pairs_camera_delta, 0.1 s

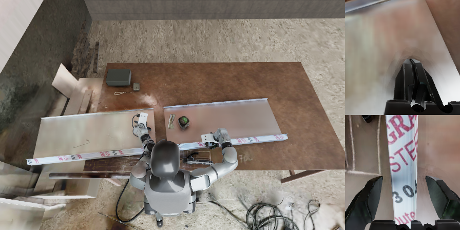R 243 187 1186, -23 48 84, -5 -87 48, 59. L -188 56 1283, 14 -20 97, 97 21 -9, 0. Camera 1160, 1 -49 -87

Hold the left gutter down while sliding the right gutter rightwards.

R: position x=-7 y=+3 z=+0 rotation rx=-0.6 ry=-1.6 rz=-1.0 grip=+1 | L: position x=+1 y=+10 z=+4 rotation rx=-1.6 ry=+0.2 rz=-0.1 grip=+1
